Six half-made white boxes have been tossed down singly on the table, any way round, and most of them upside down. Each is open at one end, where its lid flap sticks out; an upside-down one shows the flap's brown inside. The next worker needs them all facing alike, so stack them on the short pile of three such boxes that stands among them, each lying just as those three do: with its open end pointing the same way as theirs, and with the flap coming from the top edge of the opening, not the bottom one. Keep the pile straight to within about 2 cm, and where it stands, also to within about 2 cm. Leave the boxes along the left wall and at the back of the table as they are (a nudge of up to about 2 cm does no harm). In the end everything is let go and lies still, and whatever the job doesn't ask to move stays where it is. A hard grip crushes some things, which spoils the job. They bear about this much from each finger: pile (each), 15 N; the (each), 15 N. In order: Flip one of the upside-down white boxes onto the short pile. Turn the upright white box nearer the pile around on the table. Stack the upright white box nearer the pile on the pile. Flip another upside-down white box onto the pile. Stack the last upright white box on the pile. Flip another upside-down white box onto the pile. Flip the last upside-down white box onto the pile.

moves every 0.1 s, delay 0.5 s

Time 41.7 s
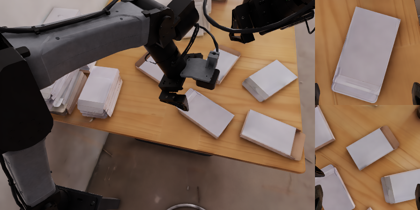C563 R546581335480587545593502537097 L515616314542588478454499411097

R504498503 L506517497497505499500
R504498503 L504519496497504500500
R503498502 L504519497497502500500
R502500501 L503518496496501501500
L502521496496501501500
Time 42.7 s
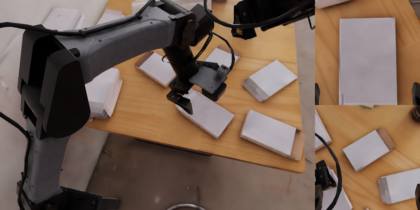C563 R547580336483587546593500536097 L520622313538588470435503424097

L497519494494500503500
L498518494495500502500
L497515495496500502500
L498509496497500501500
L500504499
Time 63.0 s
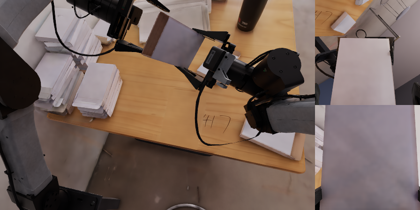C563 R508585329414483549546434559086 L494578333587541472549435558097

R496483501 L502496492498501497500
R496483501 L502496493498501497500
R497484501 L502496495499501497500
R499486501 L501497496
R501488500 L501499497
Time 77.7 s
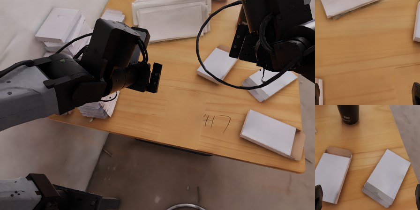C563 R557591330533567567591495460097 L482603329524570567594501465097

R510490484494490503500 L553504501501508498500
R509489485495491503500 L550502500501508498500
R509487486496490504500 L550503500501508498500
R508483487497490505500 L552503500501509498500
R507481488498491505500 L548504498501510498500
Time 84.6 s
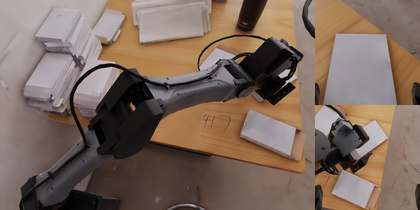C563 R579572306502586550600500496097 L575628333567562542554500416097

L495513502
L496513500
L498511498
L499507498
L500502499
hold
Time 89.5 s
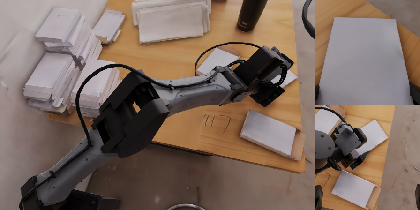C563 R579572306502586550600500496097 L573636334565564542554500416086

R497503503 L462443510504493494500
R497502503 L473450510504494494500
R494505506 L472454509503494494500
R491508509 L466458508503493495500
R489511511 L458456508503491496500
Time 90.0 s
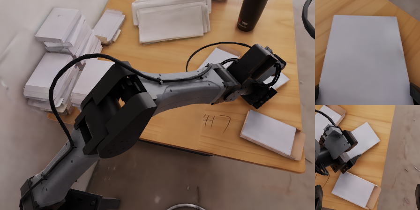C563 R579572306502587550600500496097 L564632331562567541555500416086

R490509508 L469456511504492494500
R488511510 L469454511504492494500
R485513514500503500500 L464458508503492495500
R481517517500503499500 L456459507503491496500
R486514512499504499500 L467462509503492495500
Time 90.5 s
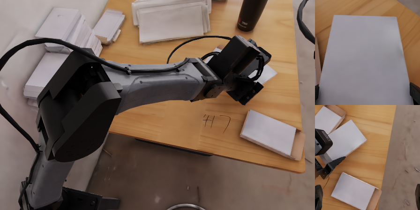C563 R578574308502586550600500496097 L551624330560567543558500419086

R487513511500505499500 L467462509503492495500
R486513514501507498500 L462465506503492496500
R483517517501508497500 L454464505503491496500
R488514511500507498500 L466465507503492496500
R490513511501508497500 L466466507503492496500
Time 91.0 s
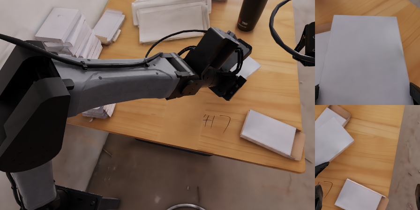C563 R573580313502587550600499497097 L538616331558566548564501423086

R488512514503509496500 L461470504502492496500
R484515516502509496500 L454471503502491497500
R484519516501510496500 L452467504503490496500
R485518517503511496500 L453467503503490496500
R486513516505511496500 L456471502503491497500
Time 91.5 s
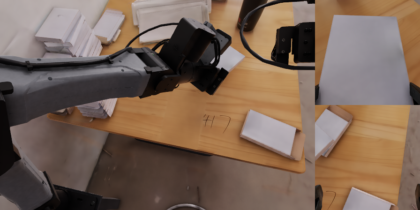C563 R568586319507586550600497492097 L526609332555565552568501427086

R486512516505511496500 L455474502503491497500
R486514517505512496500 L453476501502491498500
R487512516505510496500 L457478500502491498500
R486509517507510496500 L458477500503491497500
R485505519509511496500 L456479498503491497500
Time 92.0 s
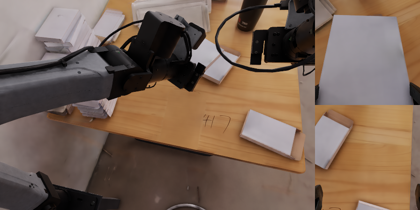C563 R561593326514585551598493484097 L510603331551564557574500433086

R486502517509510497500 L460483499502492498500
R485502519509510497500 L460483498503491498500
R484500521511510497500 L457485497502491498500
R486497519511509497500 L464487497502492498500
R485500517511509497500 L463487497503492498500
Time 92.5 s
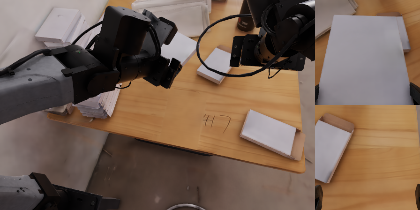C563 R556602331524582551596488474097 L495598331546564561580500440086

R484500520512510497500 L461490494502492498500
R482502522513511497500 L455493493502490499500
R482505521514511497500 L456492493503490498500
R483504520515511497500 L458496492503490499500
R484502519515511497500 L459498492502490499500
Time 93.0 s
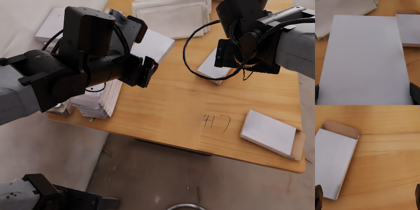C563 R551608336532578554593486465097 L480595330540564566586500448086

R485501518515510498500 L462500492502490499500
R486501517516510498500 L464500493502490499500
R487500515516509498500 L467501492502490499500
R487501513516509498500 L468502493502490499500
R487501511515508498500 L470503493502490499500
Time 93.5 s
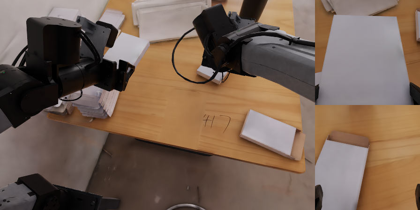C563 R545616344541570559588487454097 L463595327531563571592500460086

R489502509514508498500 L471504494502489499500
R490502508512507498500 L474505495502490499500
R491501507511506499500 L476505496502490499500
R491497505509504499500 L483501497502493499500
R491496504507503500500 L486500499503494499500
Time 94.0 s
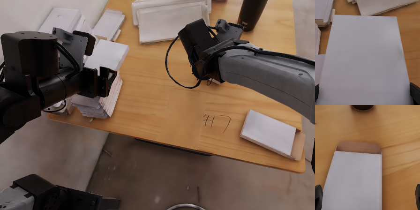C563 R542620349547560565584493446097 L452598325524563574595500470086

R491498503505502500500 L487501499503495499500
R491499503505502500500 L488502499503496499500
R491500503505502500500 L491501499503497499500
R491498503505502500500 L494501500503498499500
R491498502505501500500 L494501499503498499500
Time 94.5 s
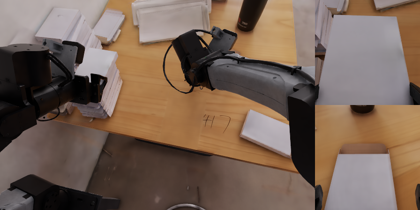C563 R540624351551554567581497441097 L445602323517564575597500477086

R491498503505501500500 L495502499503498499500
R492500501504501500500 L495503500503498499500
R493501500503501499500 L495500500502498499500
R493501499503501499500 L495498499
R493500499 L495497500
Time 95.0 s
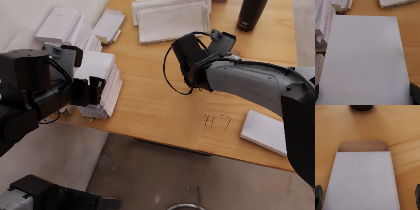C563 R540626352552553567580498440097 L443604322516564576598500480086

R493500498 L495497500
R493499498 L495497500
R493500498 L496497499
R494499499 L497497499
R497498500 L498498499
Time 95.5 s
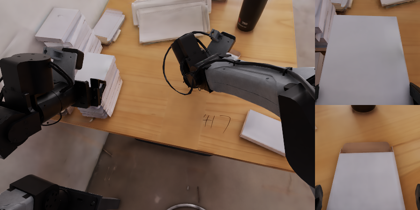C563 R540627353551552568580500440097 L443606322516563576598500480086

R500497502 L498499500
R500496502
R500497502
R499498502
R499498502
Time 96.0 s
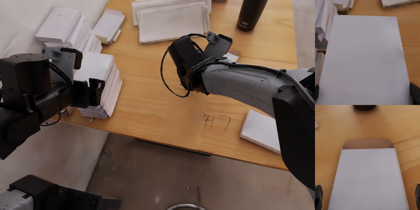C563 R538627352552551569580499440097 L442606322515562577598500481086

R499498502
hold
hold
hold
hold
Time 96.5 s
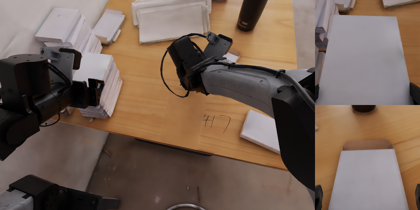C563 R538627352553550569580500439097 L442606322515562577598500481086

R501501500 L500499500501500500512
R501502499499501500500 L500500500500500500512
R501506499 L500500499500500500507
R501508499
R501510499
R501509499
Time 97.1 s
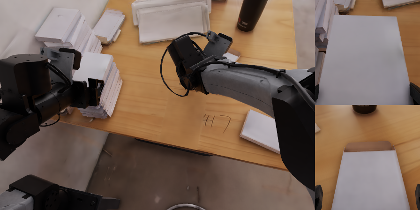C563 R538626352552550569580500439097 L442605322515562577598500481091

R501506499
R501504499
R501503499
R501503499
R501503499
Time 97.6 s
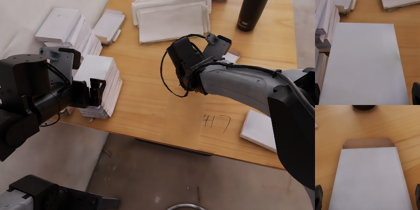C563 R538629352553550568579500439097 L442605322515561578598500481097

R501502499
R501502499
R501502499
R501502498
R501502498
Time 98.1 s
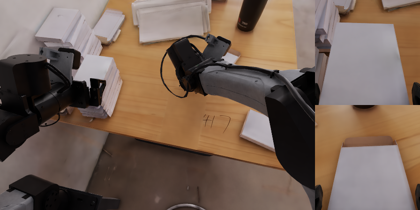C563 R538630352553550568579500439097 L442605322515561578598500481097

R501502498
R501502498
R501502498
R501504498
R501507499
R501508499
R501510499
R501510498
R501509499
R501509499
R501509499
R501507499
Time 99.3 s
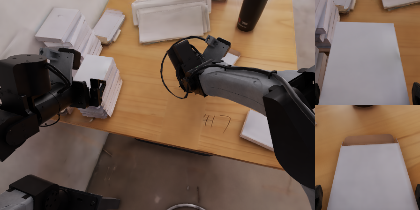C563 R538631352553550568579501439097 L442605322515562577598500481097

R501505498
R501502499
hold
hold
R501501499500500500495
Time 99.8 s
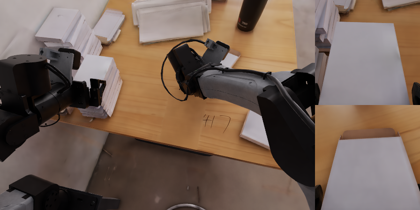C563 R538634352553550568579500439097 L442605322515562577598500481097

R500501499500500500495
R500501499500500499495
R500499500500500500495
R500500500500500500495
R500500500500500500495
R500500500500500500495
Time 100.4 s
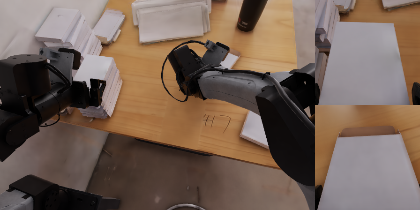C563 R538635352553550568579500439094 L442605322515562577598500481097

hold
hold
hold
R500492500 L500496500
R500485500 L500492500
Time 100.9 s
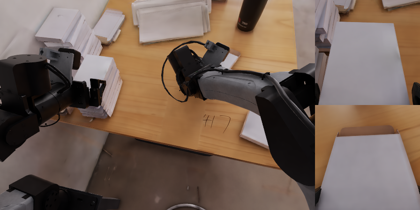C563 R538635352553550568579500439087 L442605322515562577598500481097

R500477500499500501500 L501485502
R499470501499500503500 L501477504
R497463502498499509500 L502465507504500499500
R495458504498498515500 L503457508505500499500
R492453506498498522500 L515455506507501498500
R491449508498499525500 L526456503508502498500
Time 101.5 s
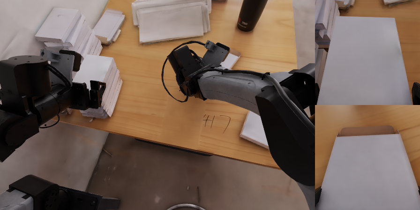C563 R539635352554550568579499438086 L441607321514564576598500481097

R493453511501500523500 L523464502507501499500
R493456510502500522500 L525475502508502499500
R493460504499499521500 L530485501510504499500
R493461503499499520500 L533490501510505499500
R493457503499500522500 L532501498509506501500
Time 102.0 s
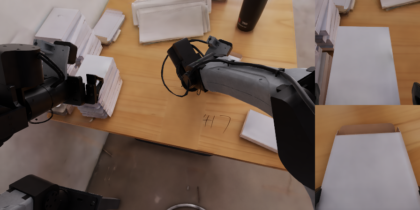C563 R538630347549564559580494440086 L445598320517564575598500478097

R493454501499500523500 L533510496508506502500
R493456502500500522500 L528510496506506502500
R492456499500500523500 L529510496507506503500
R491458495498499523500 L532509496509508502500
R491460496499499521500 L526509497507507503500
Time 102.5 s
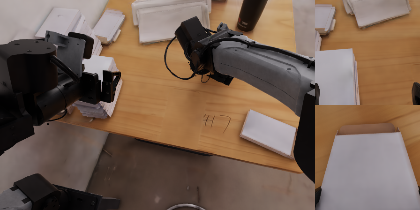C563 R538626346538576552579502439086 L458591319526554580595500469097

R490459496499499522500 L526512496508508505500
R490459492498499524500 L532510496511510505500
R492461495500500520500 L525510496508508505500
R491459493499500522500 L524513495508509507500
R490459490497499523500 L529509495511511505500
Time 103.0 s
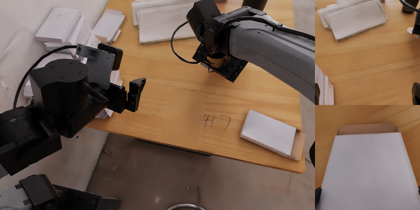C563 R537621342523588542577510437086 L473594317537544581590502457097

R489457487495499526500 L536511493512514505500
R488455487496499528500 L535515492512515507500
R486454486496499529500 L535515492512516507500
R486454484495499529500 L535514491513517507500
R485454483495498529500 L534514491513517507500
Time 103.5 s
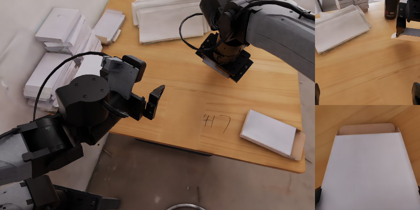C563 R536617337506595532574517435086 L485596316548534581584508447097

R485454484495498530500 L533514491513518507500
R485454484496498530500 L531513492514518507500
R486454485496498530500 L530511493514519506500
R486455485496498529500 L528510495513518506500
R487457486496498528500 L527506496513517505500
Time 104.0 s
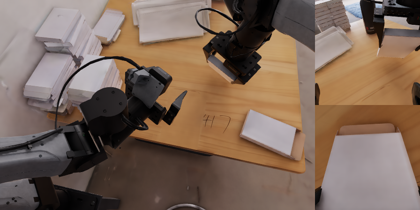C563 R534612330482597516567524430086 L499598315561520576574518436097

R488460491500497522500 L520499501510512503500
R490462493501497521500 L518494505509508501500
R491463493502497519500 L517492507507506499500
R493465495502498517500 L515494508506504499500
R494467495503498514500 L513495509505502500500
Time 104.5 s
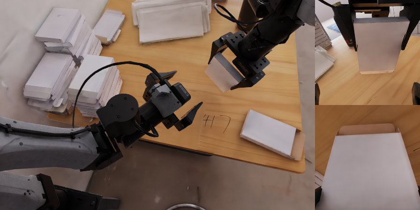C563 R532607323456590502557530424086 L510603312576513564558532425097

R494468495504498512500 L512494510504501499500
R495469496505498510500 L511493510504500499500
R496469495506498509500 L511494510503500499500
R497469494506499508500 L511494511503500499500
R498469494506499507500 L510495510503500499500
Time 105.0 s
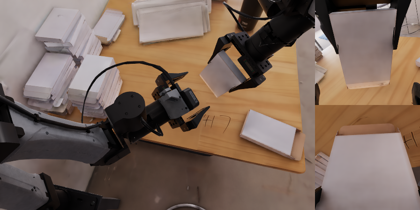C563 R530603319442581495552532421086 L515605311582511557549538422097

R498472494505499507500 L507496508
R498475495505499506500 L506496507
R498477495504499506500 L505495507
R499476495504499506500 L505495507
R499476496504499506500 L505496507
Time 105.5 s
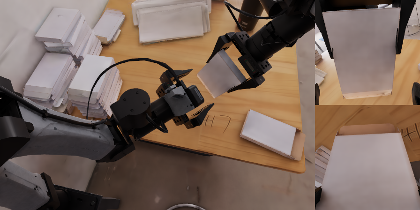C563 R529601318438578494551534421086 L518604313582510556549538422097

R499479497504499505500 L504497506
R499486499503499504500 L502498504
R499493501502500502500 L501498502
R500498501 L500498501
hold
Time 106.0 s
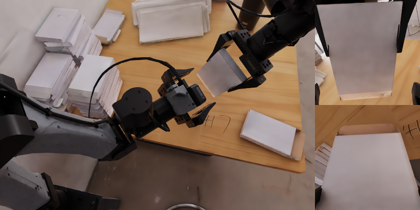C563 R529599317437577495551536422086 L519604314582509556549539422097

hold
hold
hold
L499500503
L499500506
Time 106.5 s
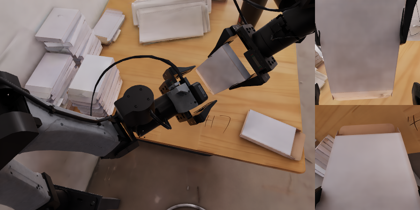C563 R528594316434575496550540423086 L520603315582509557549540423097

L501500507
L505501506
L505501502
L505502502
L505502503
L505502502
L502503501
L501504500
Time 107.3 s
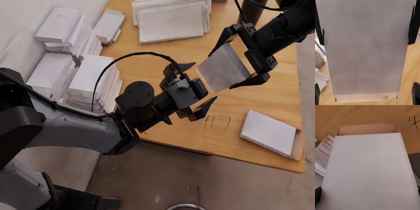C563 R528594317434575496550540423086 L520603317582508557550540423097

L500504499
L500504499
L500503499
L500503499
hold
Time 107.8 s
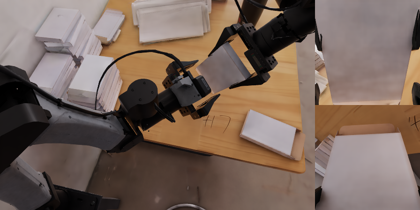C563 R528594317434575497550540423086 L522603318582507557550540423097

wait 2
L502501501
L504501502
L507500503
L507500503
L508500503
L508500502499501500500
L508500502
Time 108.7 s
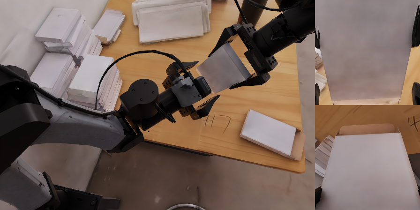C563 R529594317434575496550540423086 L522604319582508557549540423097

L508499502
L506500500
L504501499
L503500498
L503500498
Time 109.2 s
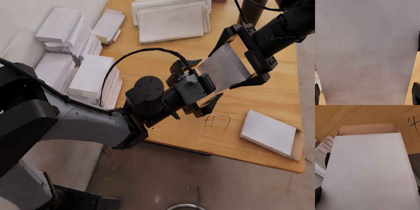C563 R529594317434575496550540423086 L525604320582509557549540422097

L503500498
L503499498
L502499498
L502499498
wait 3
L500500500500500500495
L500500500500500500495
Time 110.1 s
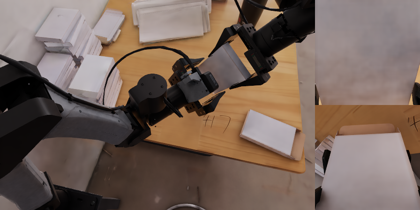C563 R529594317434575496550540423086 L526604321582509556549540422097

L500500500500500500495
L500500500500500500495
L500500500500500500495
L500500500500500500495
L499500501500499500495
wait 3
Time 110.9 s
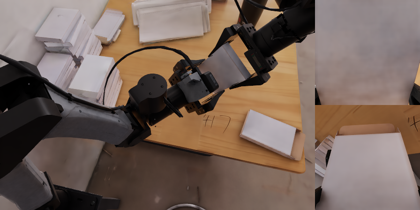C563 R529594317434575496550540423086 L526604321582509556549540422089

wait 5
R500500500500500500513
R500500500500499500513
R501500501500500500507 L499500499
R502500502 L498500498
R506501505 L495499495
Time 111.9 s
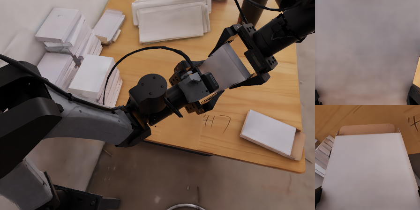C563 R529594317434575497550540423086 L526604321583509556548540422085

R509501507 L492499493
R512501511 L487498491
R512504514 L483496489
R513509513 L479488491498499500500
R513512510500497500500 L476484494496498501500
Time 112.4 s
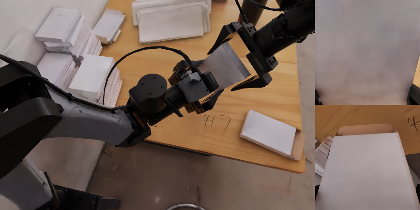C563 R529594317434575497549540423097 L526604321582509557549540423085

R512510503503493499500 L470482497492495504500
R511508498507489498500 L463481501489492506500
R510508494512484497500 L459479505488490506500
R510507490514480496500 L459477506488489505500
R511504486516478495500 L461477507488488505500
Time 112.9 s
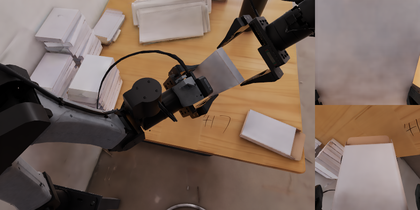C563 R535592319434575498548540422097 L522605319581513557548539422085

R511499486519477494500 L465471509488488503500
R511500485519477494500 L467465511489488501500
R511502485519476494500 L467465511490487501500
R511507488519476494500 L467468510489487501500
R511509489519476494500 L467469510489487502500
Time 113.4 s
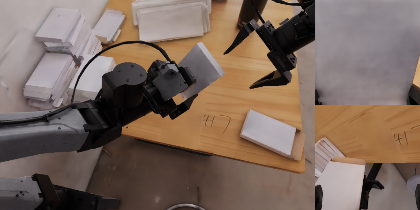C563 R540595317437577496561547436097 L505604317569542559551530419085

R511511489519476494500 L467470510489487501500
R510511490519476494500 L467470510489487501500
R509512491519477494500 L466473509489487501500
R509513491518477494500 L467474508489487501500
R508513490517477494500 L467478507489487501500
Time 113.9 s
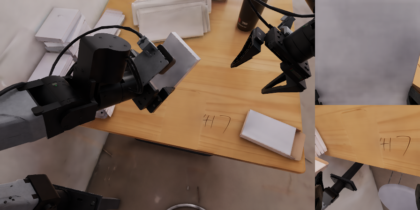C563 R544596311442582497576553463097 L492598318554561558560520423085

R508514491518476494500 L468483507488487502500
R508514492518476494500 L468489507486487502500
R508515492517476494500 L469492506486488502500
R507515492517477494500 L471494505486488502500
R506516492517477494500 L472496504486488502500
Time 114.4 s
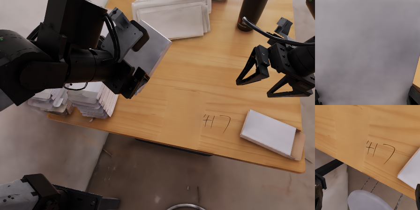C563 R547600307448585502585552497097 L476590320536576553573512433085

R506515492517477494500 L474500504486487501500
R506515493517476494500 L475504504486487501500
R506516493516476493500 L478508502486487501500
R506516493516476493500 L480511501485486502500
R505516493516477494500 L483512500485486502500
